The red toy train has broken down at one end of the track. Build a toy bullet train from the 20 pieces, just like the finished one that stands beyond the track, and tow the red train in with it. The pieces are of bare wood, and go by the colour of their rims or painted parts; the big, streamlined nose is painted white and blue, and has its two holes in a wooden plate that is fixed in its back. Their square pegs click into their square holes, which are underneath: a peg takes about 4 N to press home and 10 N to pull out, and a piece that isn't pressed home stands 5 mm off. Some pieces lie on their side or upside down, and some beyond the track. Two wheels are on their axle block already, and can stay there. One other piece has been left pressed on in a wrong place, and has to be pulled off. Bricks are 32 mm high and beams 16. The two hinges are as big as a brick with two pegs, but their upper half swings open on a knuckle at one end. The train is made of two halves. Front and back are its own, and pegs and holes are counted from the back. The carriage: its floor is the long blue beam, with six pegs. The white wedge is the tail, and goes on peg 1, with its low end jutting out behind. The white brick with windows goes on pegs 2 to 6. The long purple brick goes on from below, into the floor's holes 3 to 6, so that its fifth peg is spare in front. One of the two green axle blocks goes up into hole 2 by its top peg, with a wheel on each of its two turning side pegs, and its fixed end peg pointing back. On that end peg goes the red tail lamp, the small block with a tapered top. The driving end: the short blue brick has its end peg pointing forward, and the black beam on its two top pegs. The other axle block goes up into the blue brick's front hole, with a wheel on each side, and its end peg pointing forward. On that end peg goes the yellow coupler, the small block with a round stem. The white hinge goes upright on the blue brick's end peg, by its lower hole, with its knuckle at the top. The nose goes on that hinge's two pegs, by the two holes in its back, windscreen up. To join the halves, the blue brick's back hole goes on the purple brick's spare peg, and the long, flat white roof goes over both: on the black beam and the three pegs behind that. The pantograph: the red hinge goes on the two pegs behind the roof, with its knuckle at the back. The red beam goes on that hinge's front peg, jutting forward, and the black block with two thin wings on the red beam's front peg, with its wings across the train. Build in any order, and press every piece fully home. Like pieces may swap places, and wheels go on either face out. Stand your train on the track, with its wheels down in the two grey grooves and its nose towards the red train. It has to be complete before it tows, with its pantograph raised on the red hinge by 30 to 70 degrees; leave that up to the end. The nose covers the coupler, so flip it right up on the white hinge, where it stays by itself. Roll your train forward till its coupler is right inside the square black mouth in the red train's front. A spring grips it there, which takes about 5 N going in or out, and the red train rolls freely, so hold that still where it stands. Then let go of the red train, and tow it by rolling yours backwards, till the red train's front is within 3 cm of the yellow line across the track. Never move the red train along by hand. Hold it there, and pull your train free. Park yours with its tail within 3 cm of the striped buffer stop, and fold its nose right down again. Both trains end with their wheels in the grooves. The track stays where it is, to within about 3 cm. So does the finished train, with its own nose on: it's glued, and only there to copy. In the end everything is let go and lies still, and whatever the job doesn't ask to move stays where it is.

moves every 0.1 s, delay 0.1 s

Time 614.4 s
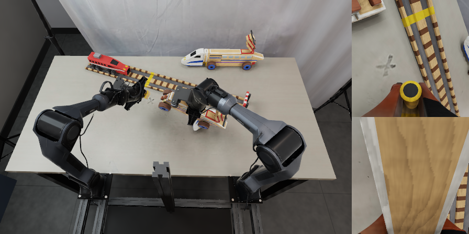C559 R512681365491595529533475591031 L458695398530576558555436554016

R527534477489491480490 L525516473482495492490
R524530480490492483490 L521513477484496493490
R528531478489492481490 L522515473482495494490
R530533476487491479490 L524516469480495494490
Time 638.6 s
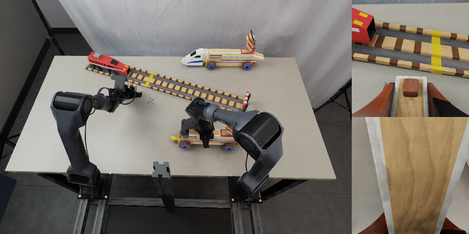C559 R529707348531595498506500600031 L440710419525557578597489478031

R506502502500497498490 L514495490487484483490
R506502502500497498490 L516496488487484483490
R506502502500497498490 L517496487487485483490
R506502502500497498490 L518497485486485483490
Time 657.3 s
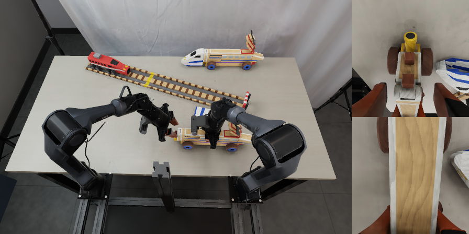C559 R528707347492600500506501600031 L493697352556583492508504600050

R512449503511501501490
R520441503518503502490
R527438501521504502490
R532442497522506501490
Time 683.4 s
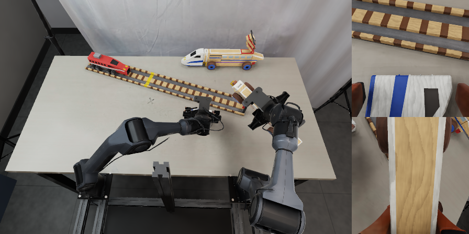C559 R573668358509579561570452552031 L524711382508572568599502486098

L501509509
L502510510
L502511509
L501508507
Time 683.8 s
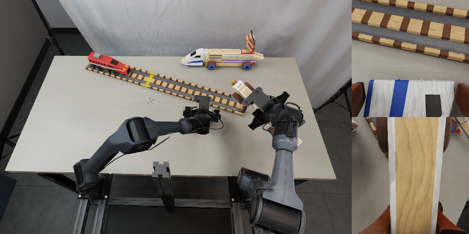C559 R573668358509579561570452552031 L525713384508573568599502487098

L501506505
L501505504
L501505504
L501505504
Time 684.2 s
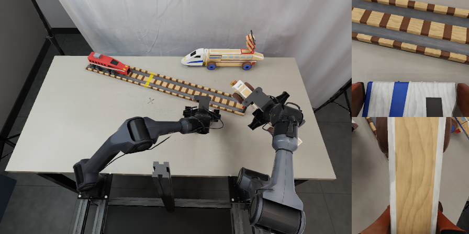C559 R573668358509579561570452552031 L525713384508573568599501487098

L501504503
L500502502
hold
hold
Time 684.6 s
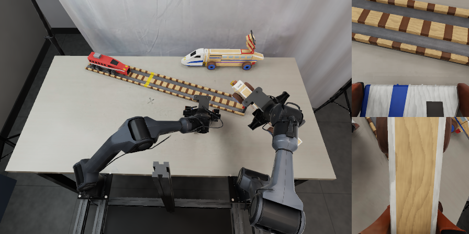C559 R573668358509579561570452552031 L525714385508573568599501487098

hold
hold
L500501500500499500483
L500501501500499500483
L500501500500500500486
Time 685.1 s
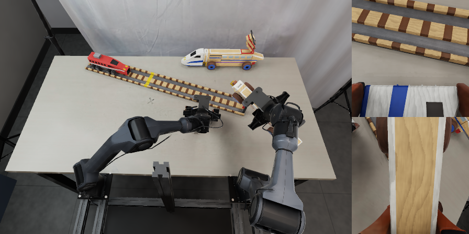C559 R573668358509579561570452552031 L525714386509573568599501487096

L500501500500500500486
L500501500500500500486
hold
R492499510504494497490 L498491500
R484497519508488494490 L497480500
R479496524510485492490 L485473498496501503490
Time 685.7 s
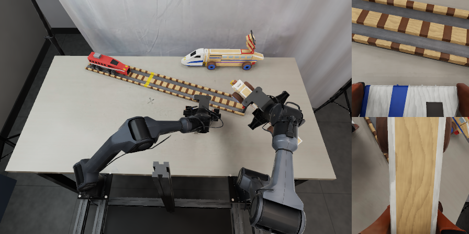C559 R573667359509577563568449553031 L525714386509573568599500487096

R477498523510484492490 L474467496492503505490
R480501518507488494490 L471469497492503506490
R481502515507489494490 L466474494490504506490
R480502514507489495490 L463478489489505506490
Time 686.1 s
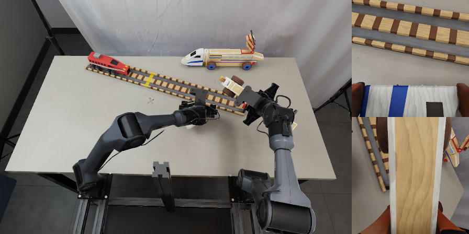C559 R566665366504569572554438557031 L519706385508578562599503484096

R480502514507488494490 L461479487488507506490
R478502513508488493490 L461478484488508505490
R476501513508488494490 L462478481487509503490
R476501512508488494490 L464479479488510502490
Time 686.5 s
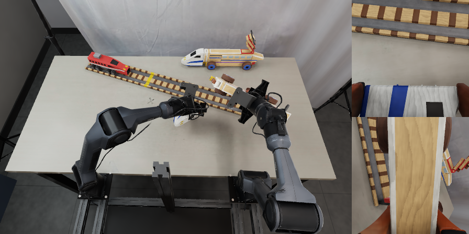C559 R559664371498563578543430557031 L507699382507586551597506477096

R476501510509488493490 L466480476488511501490
R474502508509487493490 L467480473489512499490
R474502507509488494490 L471482474490512498490
R473503505509488494490 L473482472490513496490
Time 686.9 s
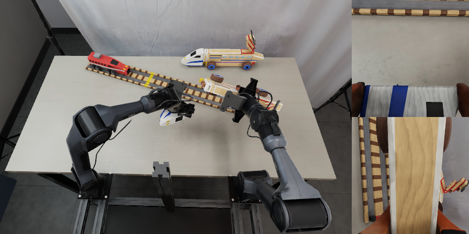C559 R551665374491556582530423556031 L495693375510592537594504465096

R471504504510487494490 L474481469491514495490
R473504503509488494490 L477483470492513495490
R472505500510487494490 L479482468493513493490
R469506498510487494490 L479482466494515492490
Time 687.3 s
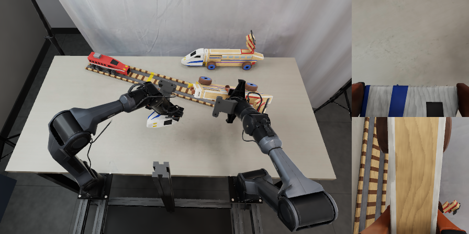C559 R542666375482549585517416552031 L486688367519595526588495453096

R474506498509489495490 L483485470495513492490
R472509494510488494490 L485484468497514490490
R468511491511486493490 L485482465498515488490
R475508493509488494490 L489485472499512491490
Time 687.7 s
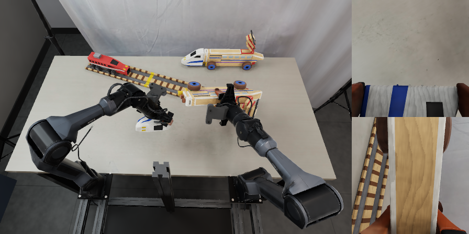C559 R532669373472543586505411546031 L479683358531594517580484442096

R476509490509488494490 L493486474500512490490
R478509489509489494490 L494487475501511490490
R477510488509489495490 L494488475501511490490
R484507492507492495490 L497490481501508492490
